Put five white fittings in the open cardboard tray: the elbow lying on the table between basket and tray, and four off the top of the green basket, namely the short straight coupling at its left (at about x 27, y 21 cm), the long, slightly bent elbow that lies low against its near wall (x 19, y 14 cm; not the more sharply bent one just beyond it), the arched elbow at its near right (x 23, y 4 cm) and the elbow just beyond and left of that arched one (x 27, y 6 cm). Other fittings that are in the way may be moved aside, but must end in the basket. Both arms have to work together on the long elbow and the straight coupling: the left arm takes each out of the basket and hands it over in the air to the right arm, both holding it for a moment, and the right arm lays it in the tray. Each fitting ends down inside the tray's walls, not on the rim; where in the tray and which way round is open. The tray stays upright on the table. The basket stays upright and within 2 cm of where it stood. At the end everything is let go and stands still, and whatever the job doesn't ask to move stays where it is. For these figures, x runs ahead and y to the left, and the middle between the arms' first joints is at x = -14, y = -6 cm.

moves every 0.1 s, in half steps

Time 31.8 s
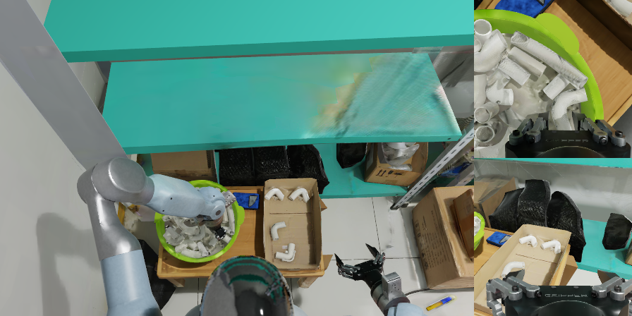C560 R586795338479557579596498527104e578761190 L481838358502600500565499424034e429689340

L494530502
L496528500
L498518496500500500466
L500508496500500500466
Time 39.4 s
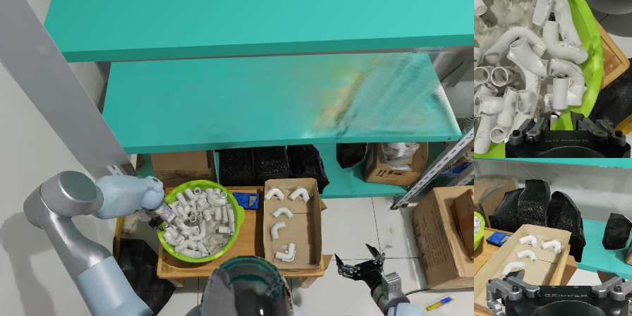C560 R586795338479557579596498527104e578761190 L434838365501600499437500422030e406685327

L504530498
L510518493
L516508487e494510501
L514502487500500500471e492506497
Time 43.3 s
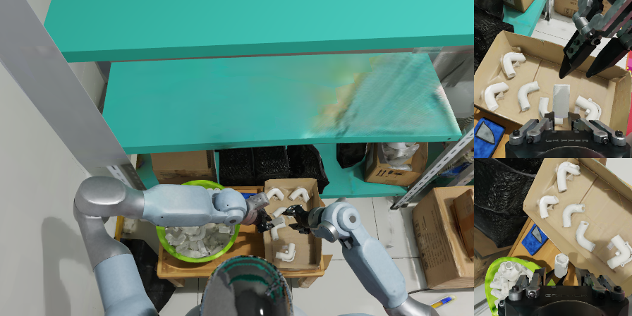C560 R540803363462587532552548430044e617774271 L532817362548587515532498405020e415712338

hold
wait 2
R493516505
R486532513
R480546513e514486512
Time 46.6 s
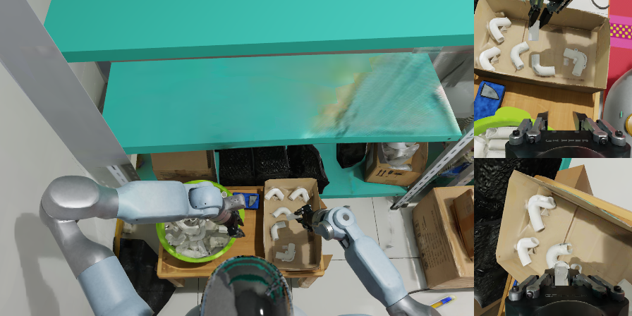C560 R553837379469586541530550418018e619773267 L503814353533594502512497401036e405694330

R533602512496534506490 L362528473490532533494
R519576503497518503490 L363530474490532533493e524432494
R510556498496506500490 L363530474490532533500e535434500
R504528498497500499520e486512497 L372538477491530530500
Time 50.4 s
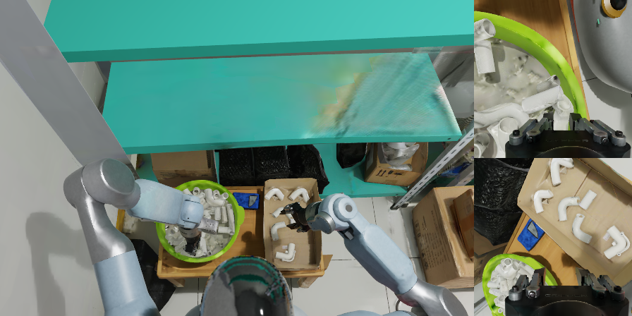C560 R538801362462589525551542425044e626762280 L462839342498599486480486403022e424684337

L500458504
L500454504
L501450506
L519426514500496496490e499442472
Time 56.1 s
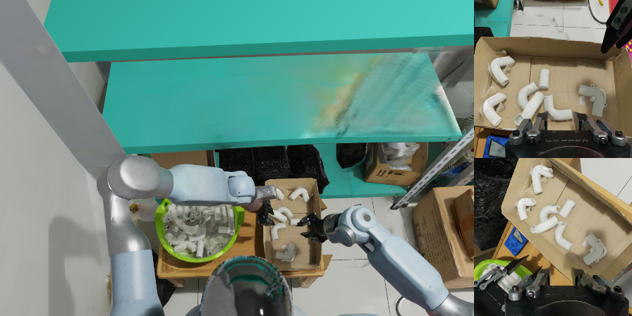C560 R552804354462589525550542425033e638745265 L532821368539592502501502400037e440692343

R556494463499500498513e523446438 L498520577508544523500e574518514
R525498478500500500508e502498460 L502532571507546521500e572544515
R507500491 L510544568504544520500
R496500495 L514564548503532516500
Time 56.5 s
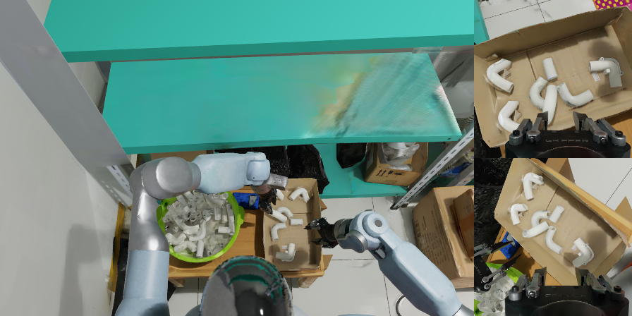C560 R557803350463589525550542424043e640741258 L533828380524597495467503406037e454699345

Re489528494 L515576539505522511500e521624508
Re486536493 L514572513500508504500e498616505
R496498500 L521558498
L509530500
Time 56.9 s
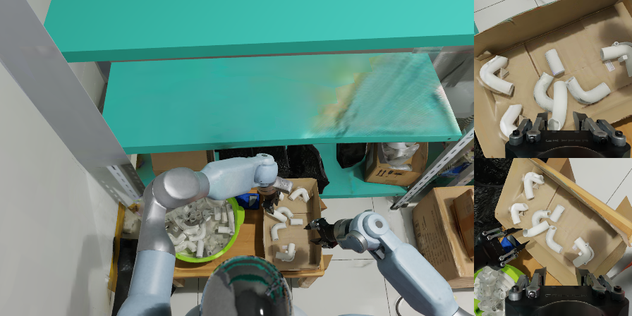C560 R557803350463589525550542424043e639744257 L535841383520598495460503408037e457716346

L502510499
L501500502
hold
hold
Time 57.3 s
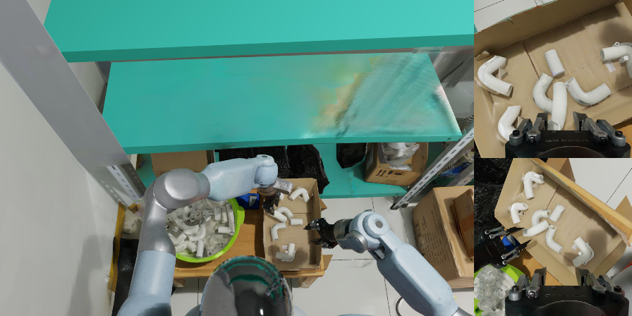C560 R557803350463589525550542425043e639745257 L535841383520598495460503408037e457717346

hold
hold
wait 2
L504520498
L507540497
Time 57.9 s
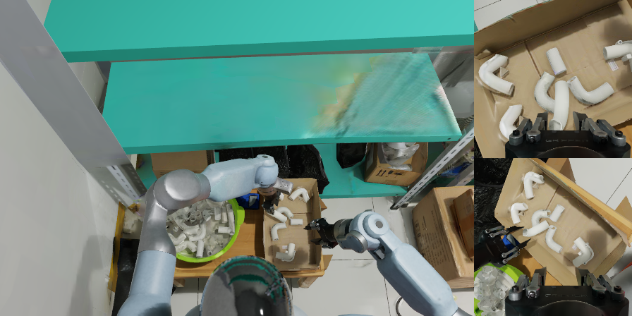C560 R557803350463589525550542425043e639745257 L536843383520598495460504408037e457720346

L509544492
L510536493
L508526499
L506524498
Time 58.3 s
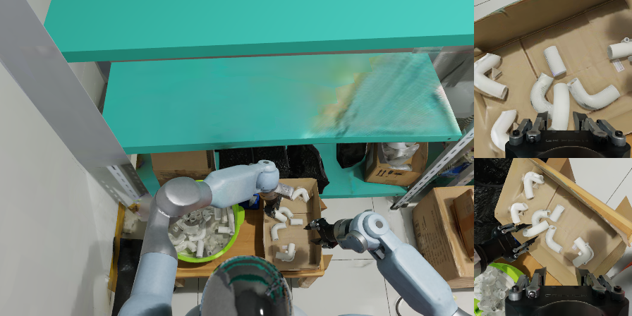C560 R557803350463589525550542425043e639745257 L537850383520598495460503408037e457729345

L504514498499500498463
L502506499499500498463
L500500500500500500475
L500500500500500500477
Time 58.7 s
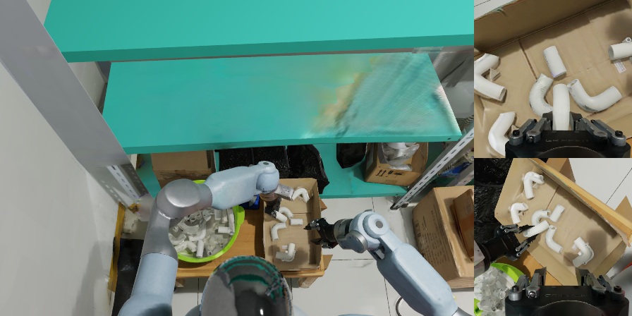C560 R557803350463589525550542425043e639745257 L537852382520598495460503408024e457731344

L500500500500500500477
L500500500500500500477
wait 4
L503482497
L508464492
L511430484499498498490
Re492518497 L508410477501496497490e449464507
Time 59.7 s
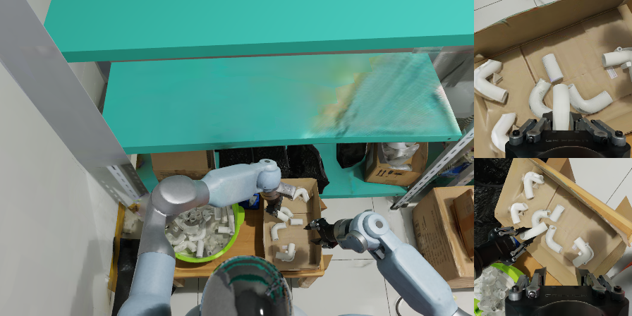C560 R557803350463589525551542425043e638746257 L538843380520598495462503407024e453727345

Re490522498 L499404463500478489490e406478499
L498408444495460478490
R482502514502508504500 L485428441496452476490
R464506527501516506500 L486442438495450474490
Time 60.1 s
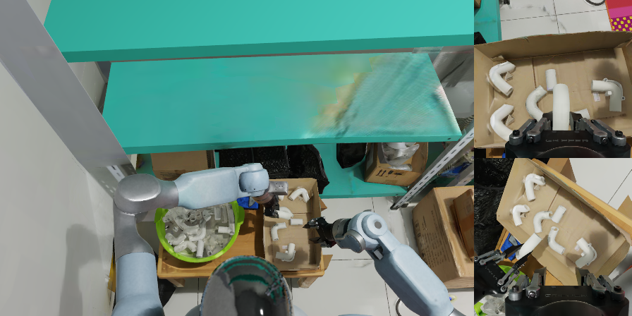C560 R555804352463589527547543423043e636750258 L537826373535594501493504400024e432722343

R439508540501522513500 L471454443498450479490
R430508550504528514500 L466458447498450479490e405480467
R437508545504524514500 L478468449497460482490
R443506535503518512500 L487472455497468484490
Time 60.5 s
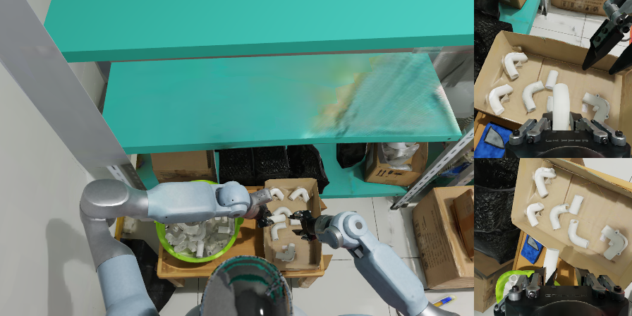C560 R543805361461585536529548417043e629763264 L531819365545588514528501404024e416717338

R472504521501510506500 L498484470498484490490e472502486
R487502506 L503494481e495486498
hold
hold
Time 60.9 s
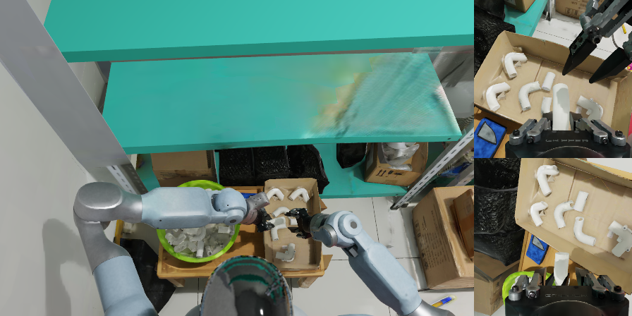C560 R541806362460584537526549417043e626766266 L531817363547587515532499405024e413718336

hold
hold
hold
hold
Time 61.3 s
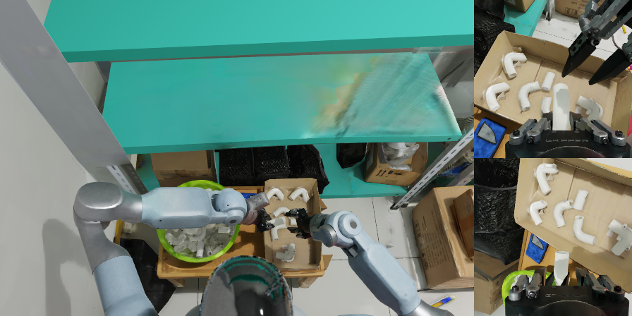C560 R541806362460584537526549417043e626766267 L532817362547587515532499405024e413718336

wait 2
R499516507499488492500
R496532515496474486500
R492546523495466485500
R494554527495466485500
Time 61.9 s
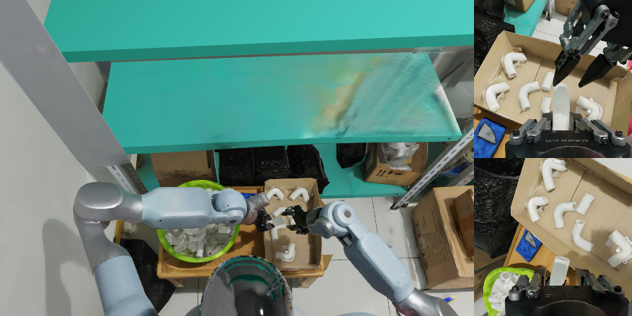C560 R540812366462588528546544423043e624767274 L532817362547587515532499405024e413718336

R491548519496482491500e494494542
R490538513e501492522
R494522502499500498460
R500510500500500500460
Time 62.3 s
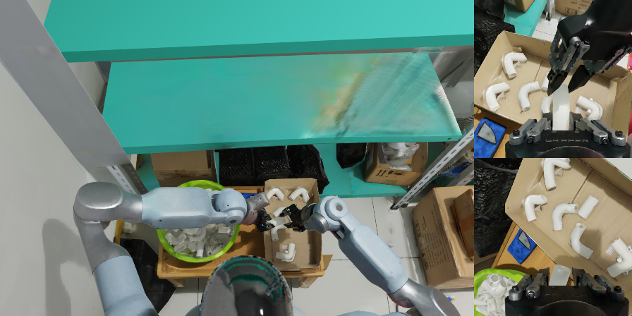C560 R538818368463589525551542425028e623766279 L531817363547587516532500405024e413718336

R497500499500500500468
R497500499500500500478
R497500499500500500478
R497500499500500500478
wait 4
R497500499500498500516
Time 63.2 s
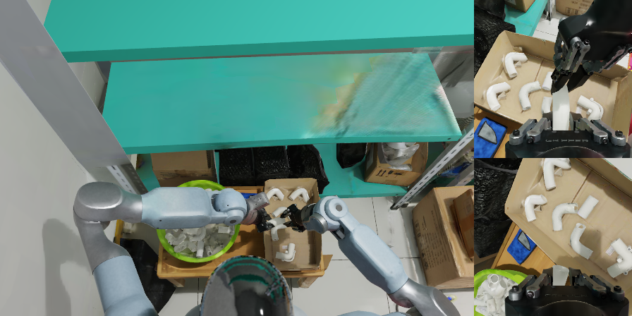C560 R538818368463590525551542425024e623766279 L531817363547587516532500405024e413718336

R497500499501500502516
R500500500501500502514
R504502498498500501505
hold
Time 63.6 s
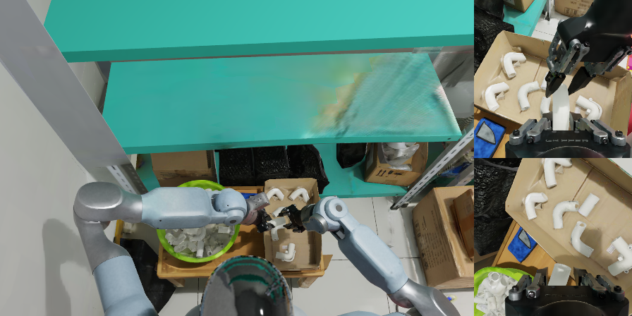C560 R538818368462589525551542425038e623766278 L532817362547587515532499405024e413718336

R503500503
hold
R497500499496516506500
R490498498492532512500
R482498495489538516500
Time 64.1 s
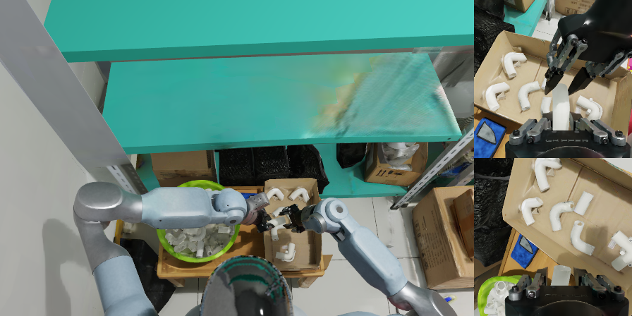C560 R538818368462588528536542416038e622768277 L532817362547587515532499405024e413718336

R482496493489538516500
R489498494495522509462
R491498495500506504462
R497498499501500502473
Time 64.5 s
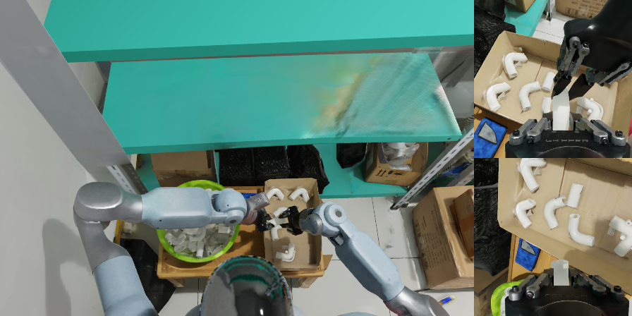C560 R536818367461587530522540411021e620770275 L531817363547587516532500405024e413718336

R498498501500500500480
R496498502500500500480
R496498502500500500480
hold
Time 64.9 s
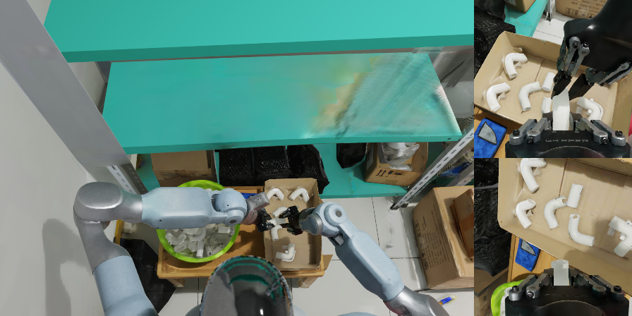C560 R536818367461587530522540411021e620770275 L532817363547587516532500405024e413718336

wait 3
L499500498500500500523
L499500498500500500523
L499500498498500501520
R503502497 L499500503500500500506
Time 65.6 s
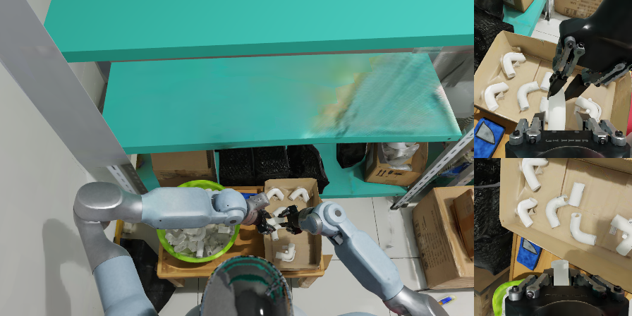C560 R535818368461587530522541411021e620771275 L532817362547587515532499405045e413718336

R503502497 L498500505
L497500503
hold
R516514497 L488482498
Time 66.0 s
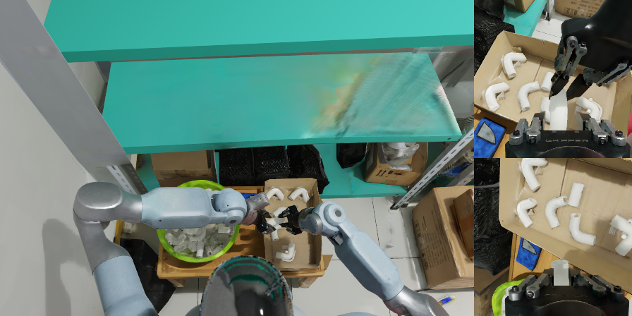C560 R536818367461587530522540411021e620770274 L531817362547587515532499405045e412716336

R532528497 L481462495
R554548498497506499490 L462442493e466436482
R565560498493510499490 L450434489e455422472
R566568497486518497490 L426452495
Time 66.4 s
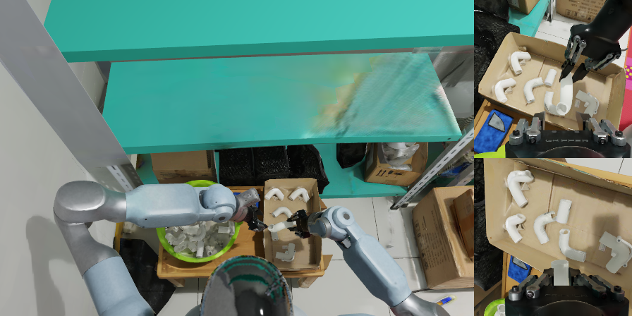C560 R545827366463588529518537409021e622769269 L522807361547587515532499405045e405707331

R563572499483526496490e481524476 L415474495
R554576498477536497490e467538488 L424488496
R546580495472542497490 L442490497e468456466
R536578502479532496490 L471494497e494452487
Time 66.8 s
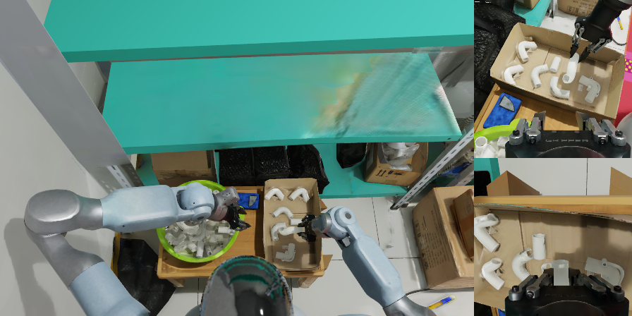C560 R555842365471593522496522403021e618774267 L509804361548587515532499405045e395700324

R522578501486520497490 L487498499
R511562500493510499490
R506546499 L503500497e518464507
R502524499500500500517 Le518464507
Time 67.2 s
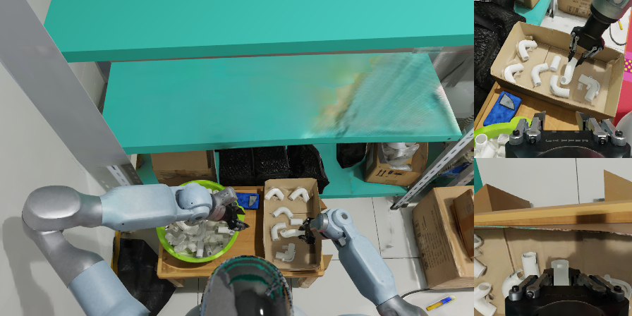C560 R557853366473594520490518402021e614777267 L508804361548587515532499405045e397695324

R503512497500500500517e491508495 L496498502
R502504499500500500515e492508497
R501502502500500500505
hold
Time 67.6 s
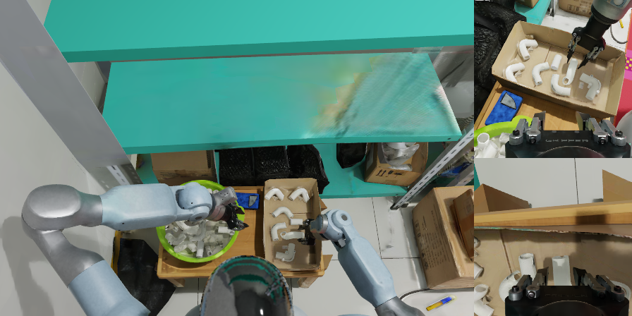C560 R557853365473594520490518402037e613778267 L508804361547587515532499405045e397694324

hold
hold
hold
hold
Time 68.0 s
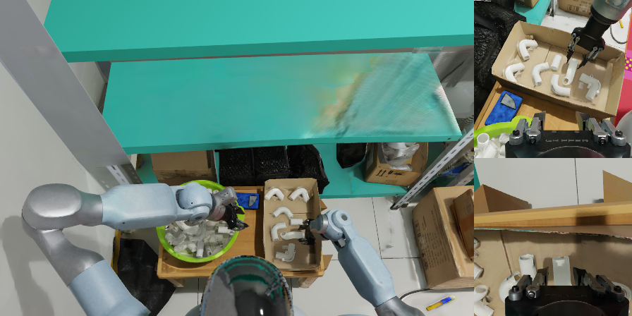C560 R557854365473594520490518402037e614778267 L508804361547587515532499405045e398693324

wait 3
R507478495
R511458491
R513420490
R508396488
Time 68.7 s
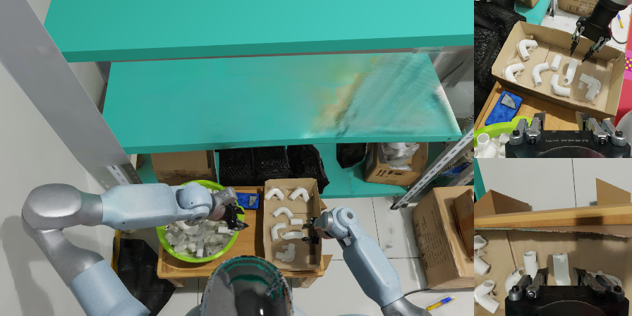C560 R560843363473594519490517402037e617775267 L508804361547587515532499405045e398693324

R503378497502500499507
R496376502502500499507
R495402504503498501507
R497428503
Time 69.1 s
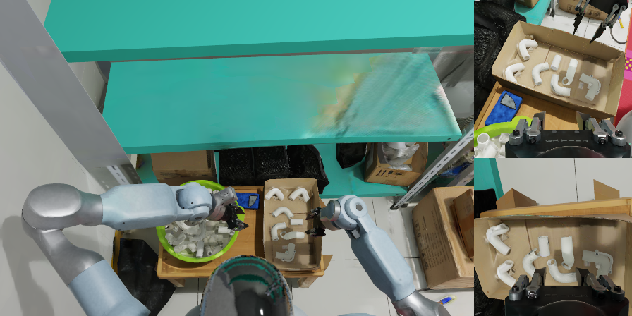C560 R560822363473594520490517402044e622769271 L508804361547587515532499405045e398693324

R497464499
R496486502
hold
hold
